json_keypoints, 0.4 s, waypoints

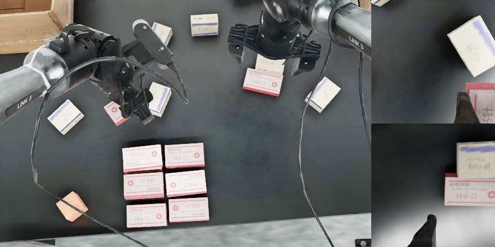R 346 -125 97, 1 1 -100, -29 -96 -1, 86. L 297 106 85, 8 -12 -99, -83 -56 0, 38. Camera -3 -1 853, 31 3 -95, -3 -100 -4
{"right": {"points": [344.9, -125.3, 216.8, 361.1, -74.0, 97.2, 330.7, -175.2, 96.3]}, "left": {"points": [286.9, 120.5, 203.4, 273.0, 89.7, 84.7, 321.0, 122.3, 84.8]}}

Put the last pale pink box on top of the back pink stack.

{"right": {"points": [343.5, -125.5, 136.7, 358.9, -74.7, 16.6, 328.1, -176.7, 16.7]}, "left": {"points": [287.0, 120.3, 203.4, 276.0, 91.8, 84.6, 318.0, 120.2, 84.8]}}
